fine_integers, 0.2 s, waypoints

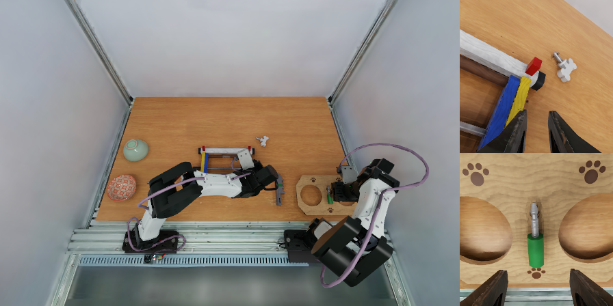R 153 -412 104, 23 -1 -97, -2 -100 0, 48. L 307 -88 86, 87 -8 -49, 19 -86 47, 19. Camera -107 4 858, 51 0 -86, 0 -100 0
15276,-41163,10367,31171,-255,3556,4814,30681,-8829,8650,23876,5877,13624,1895

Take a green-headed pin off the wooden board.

15753,-40950,7368,31209,-382,3405,4833,30633,-8913,8680,23871,5943,13706,1844
